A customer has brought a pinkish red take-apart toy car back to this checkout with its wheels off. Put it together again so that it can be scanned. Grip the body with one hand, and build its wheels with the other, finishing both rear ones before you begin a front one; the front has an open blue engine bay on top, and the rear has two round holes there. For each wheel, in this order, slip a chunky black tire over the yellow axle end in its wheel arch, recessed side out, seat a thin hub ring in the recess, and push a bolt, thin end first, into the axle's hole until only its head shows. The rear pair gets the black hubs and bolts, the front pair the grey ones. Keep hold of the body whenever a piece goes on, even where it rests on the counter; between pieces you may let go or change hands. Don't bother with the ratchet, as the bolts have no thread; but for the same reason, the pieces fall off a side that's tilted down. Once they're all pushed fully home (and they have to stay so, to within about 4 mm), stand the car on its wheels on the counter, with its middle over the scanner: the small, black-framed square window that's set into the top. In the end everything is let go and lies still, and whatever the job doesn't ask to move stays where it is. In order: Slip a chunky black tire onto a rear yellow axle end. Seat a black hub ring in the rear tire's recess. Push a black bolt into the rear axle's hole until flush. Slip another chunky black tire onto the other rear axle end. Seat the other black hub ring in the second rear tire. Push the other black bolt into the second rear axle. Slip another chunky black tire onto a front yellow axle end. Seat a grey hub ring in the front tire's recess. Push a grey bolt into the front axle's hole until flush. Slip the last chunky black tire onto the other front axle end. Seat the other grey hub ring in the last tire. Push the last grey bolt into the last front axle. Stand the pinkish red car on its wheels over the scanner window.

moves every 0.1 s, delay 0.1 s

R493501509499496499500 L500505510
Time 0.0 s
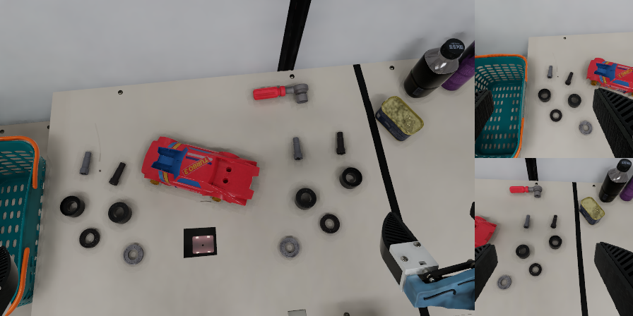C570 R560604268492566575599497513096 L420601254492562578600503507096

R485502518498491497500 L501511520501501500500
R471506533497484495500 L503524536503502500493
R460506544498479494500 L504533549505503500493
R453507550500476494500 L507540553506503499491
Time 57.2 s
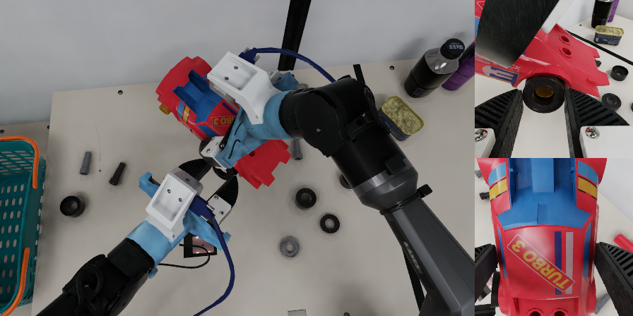C570 R494628310452581534559501581095 L493638292555540574580501440039

L502502503508497494490
L502502503508497494490
L502504503506498495490
L501507502505499497490
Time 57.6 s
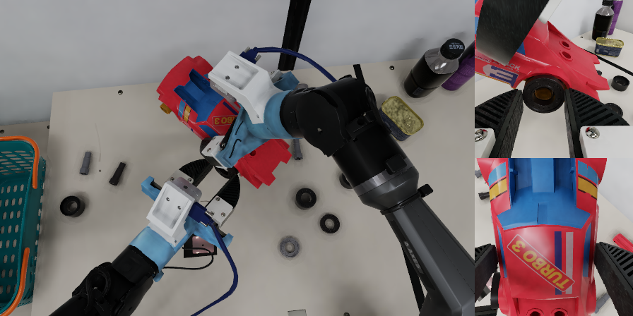C570 R494628311452581535559500580095 L494638292555530578582501442039

L501509502504500497490
R499500498 L501511501504500497490
R499500498 L501511501504500496490
R499500498 L501510501505500496490
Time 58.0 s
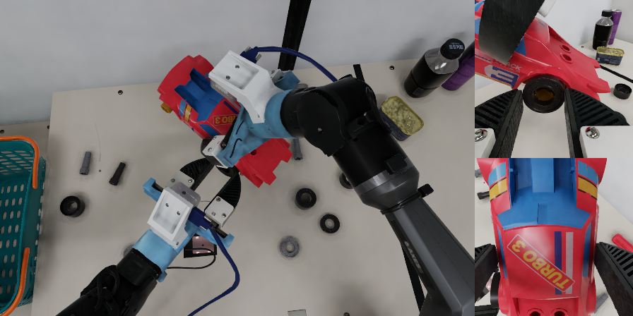C570 R495628311453581535559500581095 L495638293556522580582501443039

R498500498 L501509501505500495490
R498500498 L501507501505501495490
R498500498 L501507501504501496490
R498500498 L501506501503501496490
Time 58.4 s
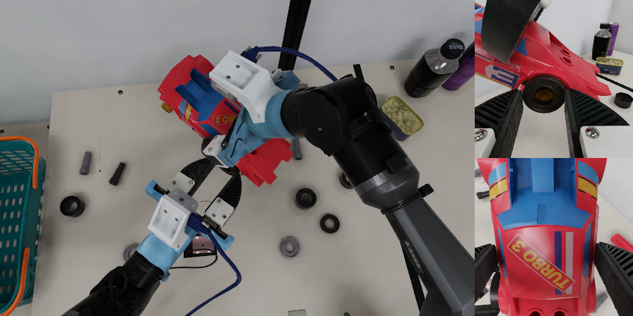C570 R495628311453581535559499581095 L495639293557513581582501443039

R498500498 L501506500
R498500498 L501506500
R498500498 L500507500
R499500498 L500507500
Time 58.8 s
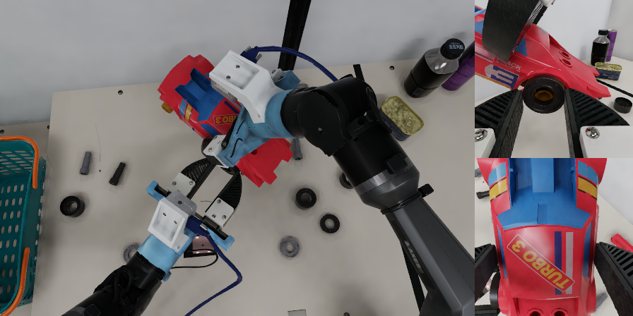C570 R495628311453581535559499581095 L495639294557510582582500443039

R499500498 L500506500
R499500498 L500506500
R499500498 L500506500
R499500498 L500506500
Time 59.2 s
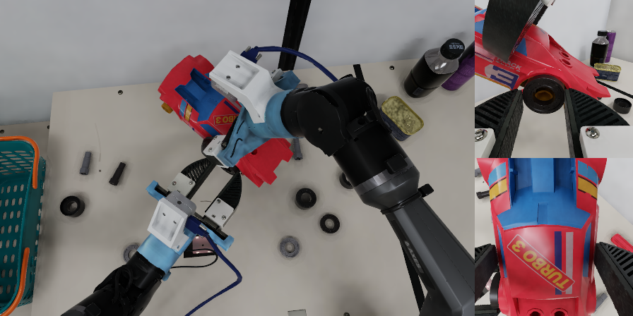C570 R495628311453581535559499581095 L495639294558509581582500442039

R499500498 L500505500
R499500498 L500505500
L500505500
L500504500
L500504500
L500504500
L500503500
L500503500
L500503500
L499502500
hold
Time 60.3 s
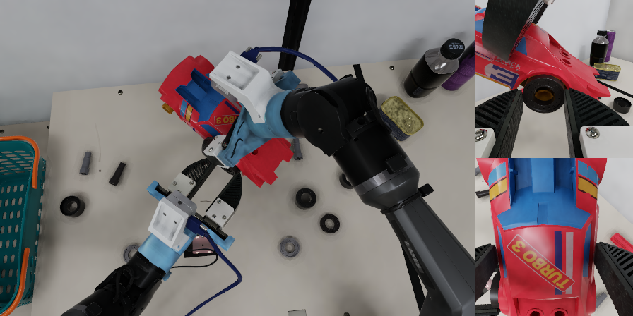C570 R495628311453581535559500580095 L495640294558510581581500442039

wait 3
L497501497
L494502494
L491502492497499503490
R499498501 L488500491494499505490
R502498504 L486497491489500509490
R504498506 L484497491484500513490
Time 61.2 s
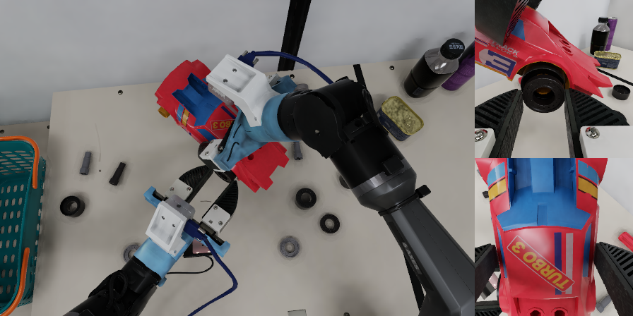C570 R493628308451581532559504581095 L492644290557521580582500442039

R506498508503500498490 L486496493484501513490
R509499511504500498490 L490491494487501511490
R509500511504500498490 L500485500495502505490
R507500509504500498490 L510480504500502501490
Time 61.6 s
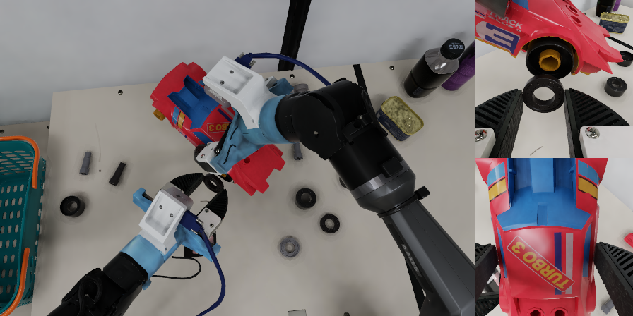C570 R492628308451581531558504581095 L488647288552546572581501441039

R505500508503501498490 L510478506503501498490
R503500506 L507480505504501497490
R502500504 L504484503504501497490
R500499503 L504486502504501497490
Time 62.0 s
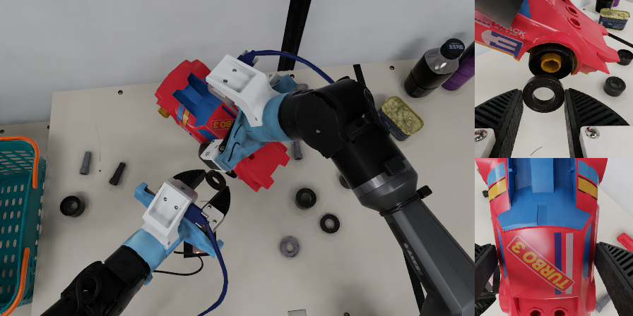C570 R494628309452581533558501581095 L490645289552547571581501441039

L503485502504500497490
L503485502504500497490
L502486503504500497490
L503487502503500497490
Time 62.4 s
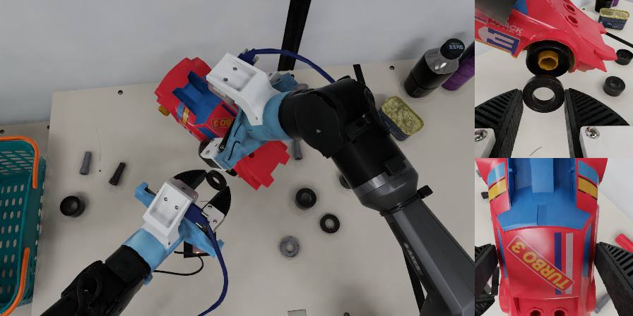C570 R494627310452581534559501581095 L490645289552546572581501441039

L502489501503500498490
L502492501
L501496500
hold
